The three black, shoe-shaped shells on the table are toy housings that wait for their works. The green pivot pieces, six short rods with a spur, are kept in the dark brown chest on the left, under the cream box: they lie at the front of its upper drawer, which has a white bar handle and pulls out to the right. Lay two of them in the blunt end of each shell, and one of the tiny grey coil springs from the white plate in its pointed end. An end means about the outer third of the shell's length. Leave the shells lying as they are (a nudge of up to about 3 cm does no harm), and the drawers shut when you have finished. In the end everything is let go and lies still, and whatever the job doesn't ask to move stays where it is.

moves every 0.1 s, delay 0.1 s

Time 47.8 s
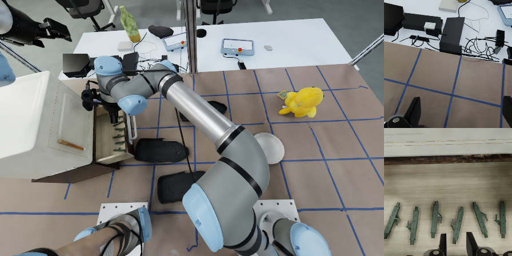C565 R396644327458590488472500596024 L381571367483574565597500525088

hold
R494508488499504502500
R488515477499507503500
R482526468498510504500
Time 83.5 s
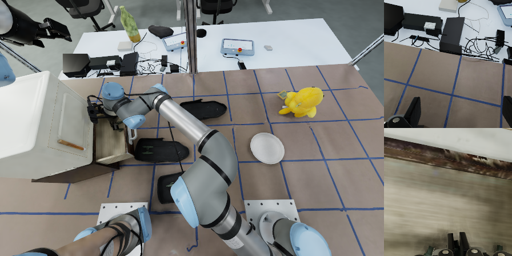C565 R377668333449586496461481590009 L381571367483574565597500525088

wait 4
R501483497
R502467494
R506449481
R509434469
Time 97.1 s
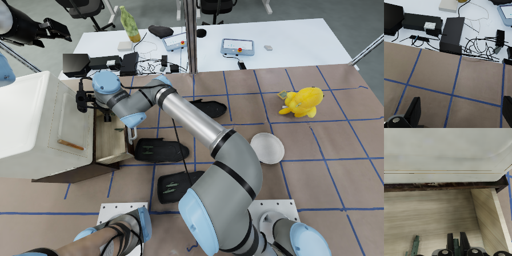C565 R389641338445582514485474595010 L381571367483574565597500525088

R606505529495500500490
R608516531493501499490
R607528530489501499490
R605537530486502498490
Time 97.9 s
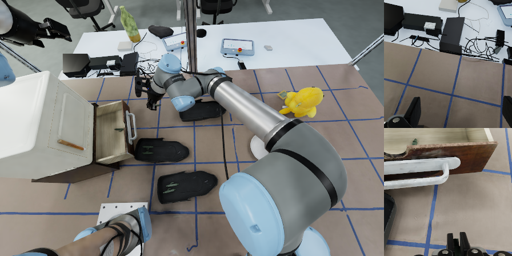C565 R443653354447585499487493599010 L381571367483574565597500525088

R600548529483503498490
R599549528483503498490
R583552523486502498490
R568557518488502499490
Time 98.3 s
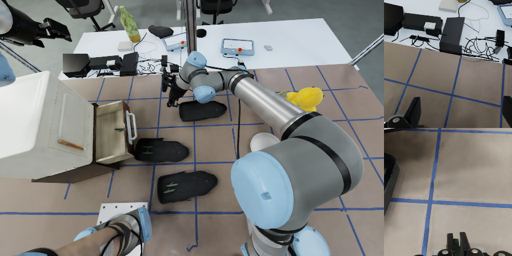C565 R463663360448585490489505599010 L381571367483574565597500525088

R547561512491501499490
R531563507494501500490
R518565504496500500490
R510565502
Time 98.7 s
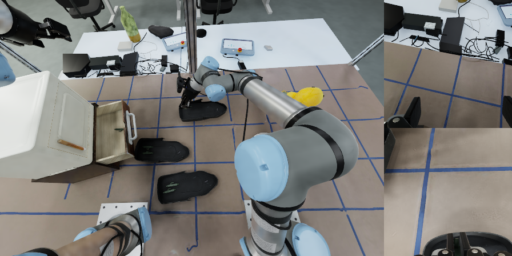C565 R474678363448584485490511599010 L381571367483574565597500525088

R506557500
R503548499
R502538499
R501531499
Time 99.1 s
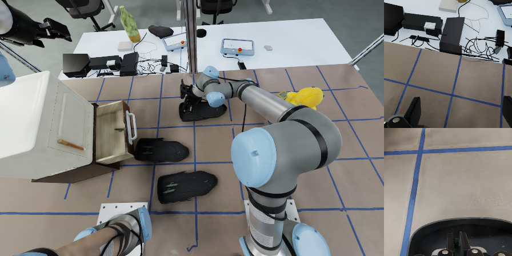C565 R475690363448584484490512599010 L381571367483574565597500525088

R501522499
R501515499
R501510499
R501507499
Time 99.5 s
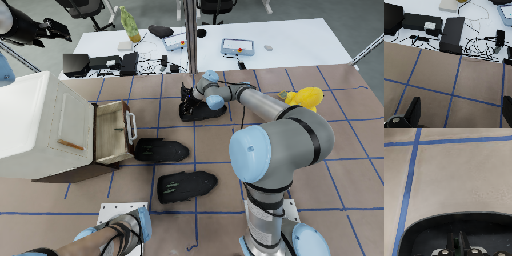C565 R475693363448584484490512599010 L381571367483574565597500525088

R501505499
R501503499
hold
hold
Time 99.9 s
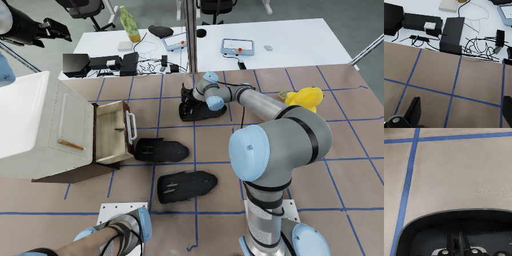C565 R476695363448584484490512599010 L381571367483574565597500525088

hold
R499498500
R499498500
R499498500
R499498500
R499498500
R499498500
R500498501
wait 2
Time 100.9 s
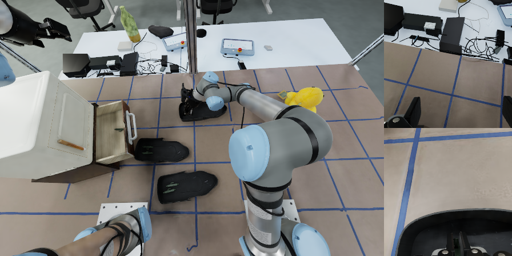C565 R475694363448584484490513599010 L381571367483574565597500525088

hold
hold
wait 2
R500500500500500500514
R500500500500500500510
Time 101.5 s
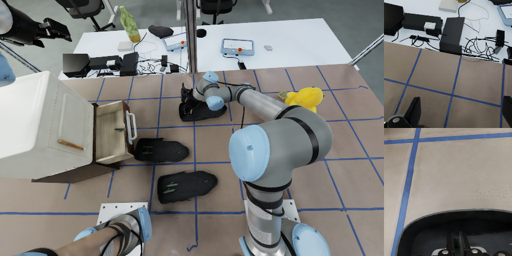C565 R475694363448584484490512599010 L381571367483574565597500525088

R500484500500500500510
R500469500500500500510
R500443500
R500423500
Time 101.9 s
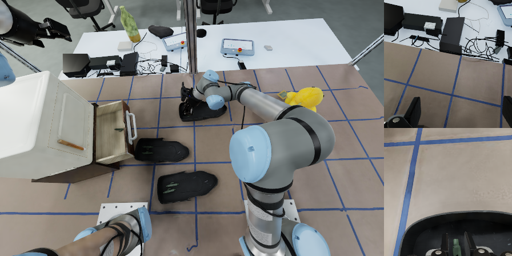C565 R475688363448584484490512599019 L381571367483574565597500525088

R500408499
R500398499
R495394497
R490392494500501499500
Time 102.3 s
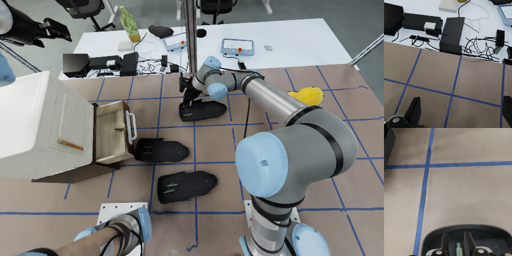C565 R475664363448584484490512599019 L381571367483574565597500525088

R469405485501502499500
R451419477502502498500
R431444468504503497500
R417464462504503497500
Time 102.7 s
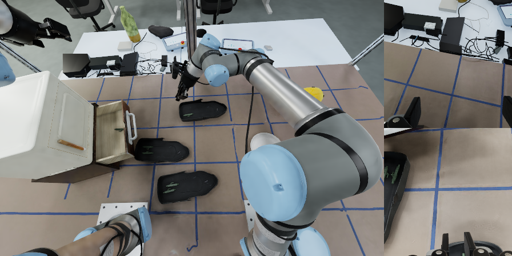C565 R468646360449585486491511599019 L381571367483574565597500525088

R407480458505503496500
R402490456505504496500
R400496455505504496500
R399500454505504496500
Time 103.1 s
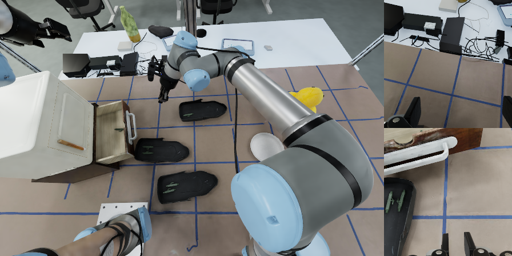C565 R442640349452587491495507600019 L381571367483574565597500525088

R399501454505504497500
R398502454505504497500
R399504454505504497500
R399505455504503497500
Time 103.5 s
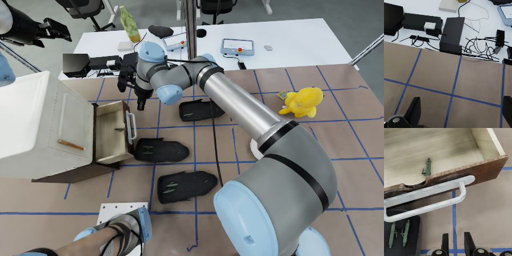C565 R421640340454589496498503600019 L381571367483574565597500525088

R408517459503503497500
R417528463502502498500
R432539472
R445546479
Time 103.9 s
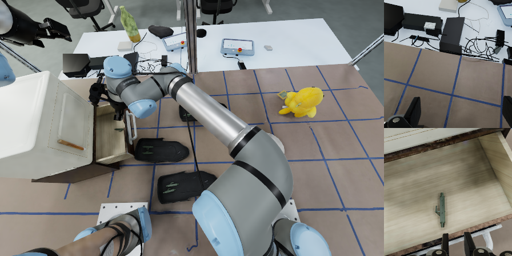C565 R399644331456590499500501600019 L381571367483574565597500525088

R459544487
R470539492
R481528495
R489519497
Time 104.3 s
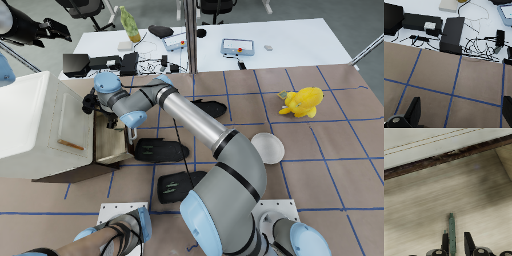C565 R390654328456590500500500600019 L381571367483574565597500525088

R494512498
R497507499
R498505499
R498504499
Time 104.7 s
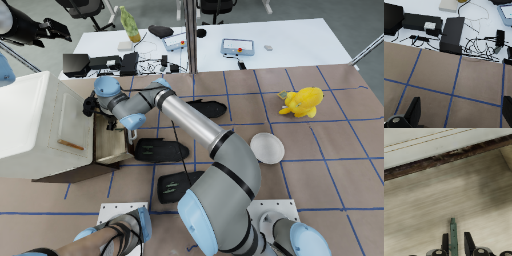C565 R389656328456590500500500600019 L381571367483574565597500525088

R499503499
R499502500
hold
hold
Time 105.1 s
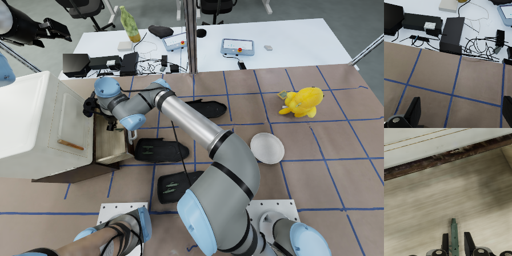C565 R388656328456590500500500600019 L381571367483574565597500525088

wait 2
R497505500
R493511500
R490517499
R487520499
R486522500
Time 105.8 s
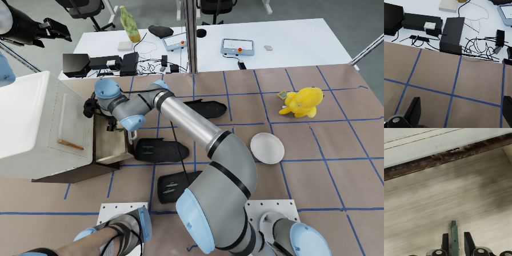C565 R387659328456590500500501600019 L381571367483574565597500525088

R486523500
R488522500
R491521500
R494519500
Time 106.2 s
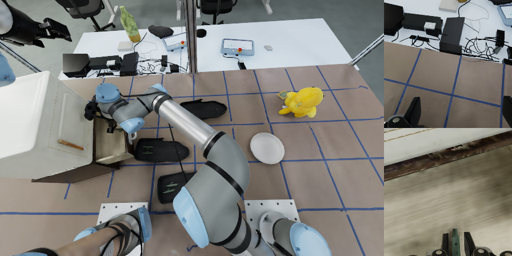C565 R383665328456590500500501600019 L381571367483574565597500525088

R497517500
R498512500
R500509500
R500506499
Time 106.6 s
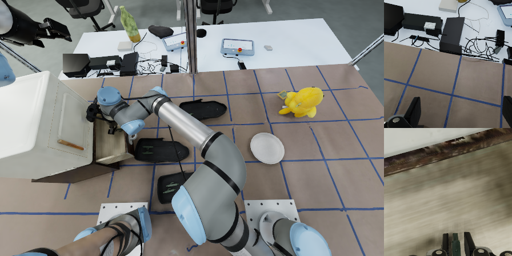C565 R383668328456590500500500600019 L381571367483574565597500525088

R500504499
R500503499
R500502499
hold
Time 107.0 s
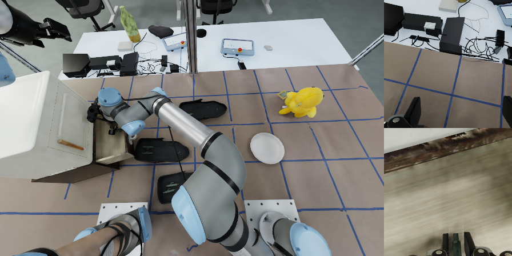C565 R383669328456590500500500600019 L381571367483574565597500525088

hold
hold
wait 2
R500499501500500500480
R500499501500500500480
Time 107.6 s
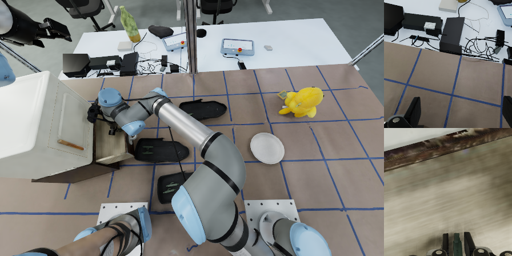C565 R383669327456590500500500600019 L381571367483574565597500525088

R500499501500500500480
hold
R500499501500500500491
R500499501500500500491
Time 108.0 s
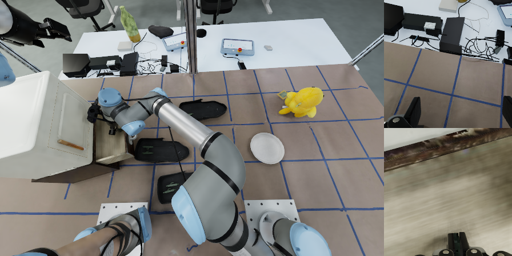C565 R383669328456590500500501600009 L381571367483574565597500525088

R500500500500500500491
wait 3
R501484498
R502468496
R504446489
R505426482
R520419488
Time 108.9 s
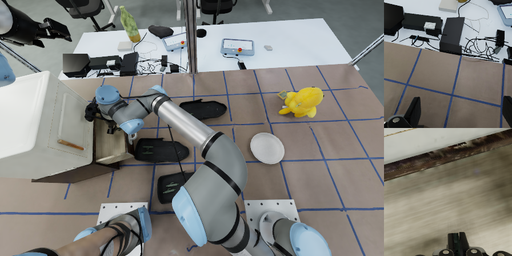C565 R383661326456590499500501600009 L381571367483574565597500525088

R534417497
R556434515
R574452530
R586474541
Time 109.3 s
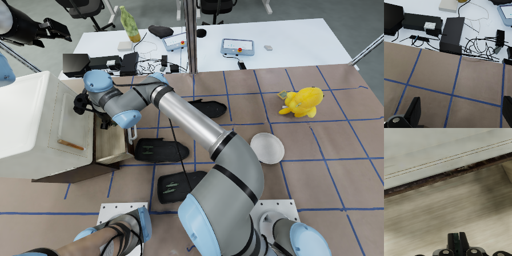C565 R392644327456590500500501600009 L381571367483574565597500525088

R594490547501499500491
R597507550502498500491
R597519551504497500491
R597529551505497501491
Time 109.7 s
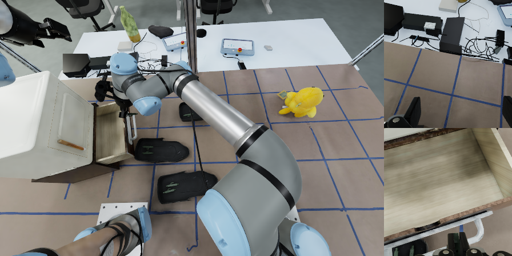C565 R415643339457590500499500600009 L381571367483574565597500525088

R596535550505496501491
R595539550505496501491
R595540549505496501491
R594541549505496500491
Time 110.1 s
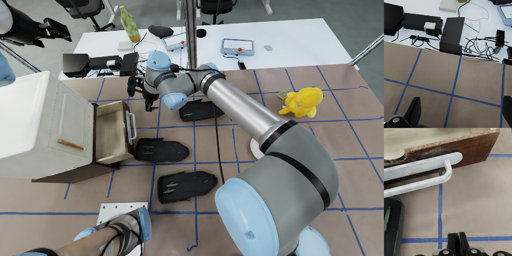C565 R438652351456590502496496600009 L381571367483574565597500525088

R594542549505496500491
R592543548505496500491
R589545547505496500491
R574548539505496501491
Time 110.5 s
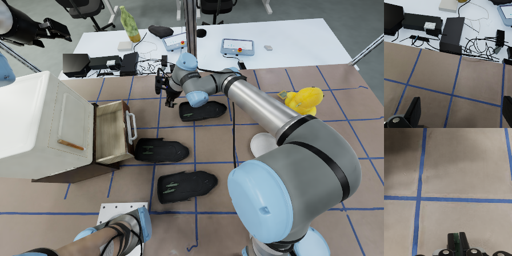C565 R461662363456590504493492599009 L381571367483574565597500525088

R560551531504497501491
R541557520502498500491
R526560513
R515561507
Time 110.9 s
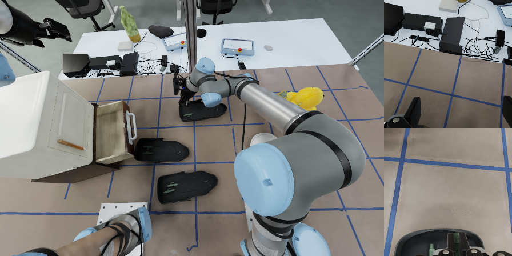C565 R474675370455589506490488599009 L381571367483574565597500525088

R508561503
R504553501
R502544500
R501534499
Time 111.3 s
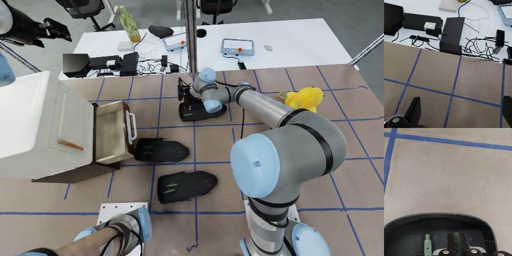C565 R476689371456589506490488599009 L381571367483574565597500525088

R500527499
R500518499
R500512499
R500507499
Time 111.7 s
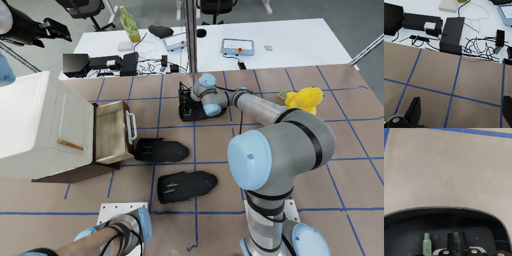C565 R476694371456589506490488599009 L381571367483574565597500525088

R500504499
R500502499
hold
hold
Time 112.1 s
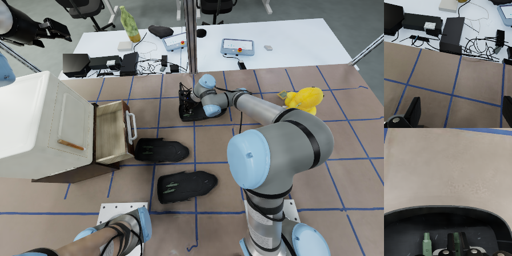C565 R476695371456589506490489599009 L381571367483574565597500525088

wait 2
R500500500501500500514
R500499500501500500511
R500483500501500500511
R500467501500500500510
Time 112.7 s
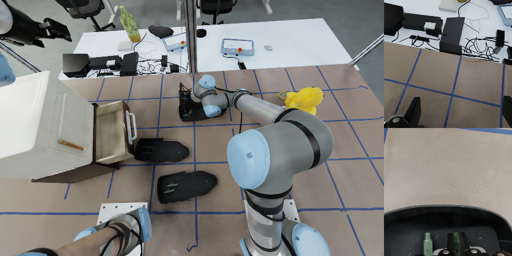C565 R476695371456589506490488599017 L381571367483574565597500525088

R497441498498501501500
R494421497496503501500
R483422488487510504480
R473430479479517505481
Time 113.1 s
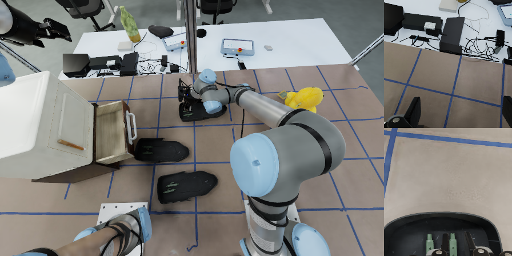C565 R475682370455589505492491599019 L381571367483574565597500525088

R465447471471523507481
R459462466467527508490
R456472463464529508494
R455478462463530509500
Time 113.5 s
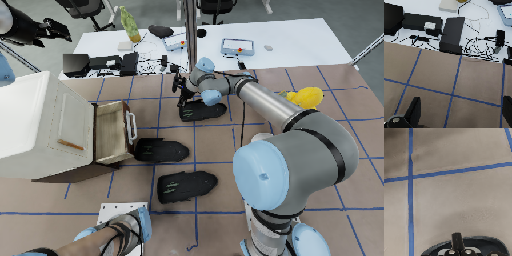C565 R467670363449586493511515598000 L381571367483574565597500525088

R454481462462530509500
R454484462461530509500
R454486462461530509500
R453486462461530509500
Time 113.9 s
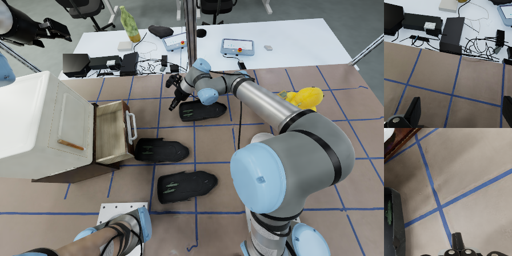C565 R456666354439577481532546583000 L381571367483574565597500525088

R454487461461530509500
R453487462461530509500
R453487462461530508500
R452487462462529508500
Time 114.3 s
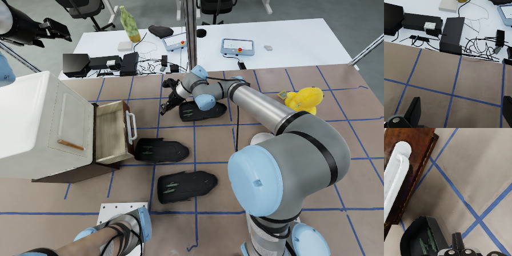C565 R444663345428565475545571553000 L381571367483574565597500525088

R449490464467525507500
R447492466472521506500
R446496470480515505500
R446498474486510503500
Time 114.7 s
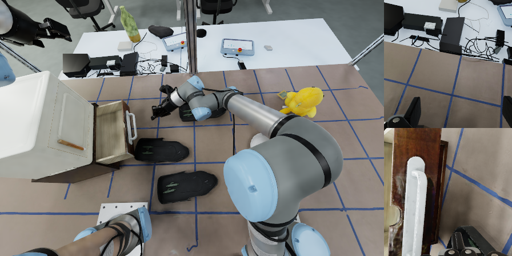C565 R430660336419553476549585521000 L381571367483574565597500525088

R452500479492506502500
R459501484495503501500
R471500490
R482500494
